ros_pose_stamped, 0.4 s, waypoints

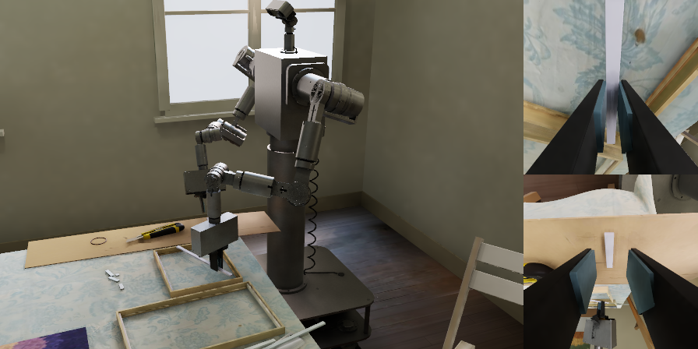R 342 19 48, 3 51 -86, -100 6 0, 30. L 419 420 36, -1 0 -100, -89 -45 1, 9. Base. Camera 779 1834 864, -32 -88 -34, -94 34 0
right_pose: {position: {x: 0.3424, y: 0.0193, z: 0.0481}, orientation: {x: -0.661, y: 0.702, z: 0.181, w: 0.193}}
right_gripper: {position: 0.0296}
left_pose: {position: {x: 0.4193, y: 0.4201, z: 0.0357}, orientation: {x: 0.852, y: -0.523, z: -0.003, w: 0.005}}
left_gripper: {position: 0.0094}
base: {forward: 0.0000, left: 0.0000, turn_left: 0.000}

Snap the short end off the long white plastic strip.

right_pose: {position: {x: 0.3406, y: -0.0416, z: 0.0839}, orientation: {x: -0.662, y: 0.702, z: 0.180, w: 0.194}}
right_gripper: {position: 0.0298}
left_pose: {position: {x: 0.4089, y: 0.4223, z: 0.0246}, orientation: {x: 0.805, y: -0.593, z: -0.003, w: 0.002}}
left_gripper: {position: 0.0000}
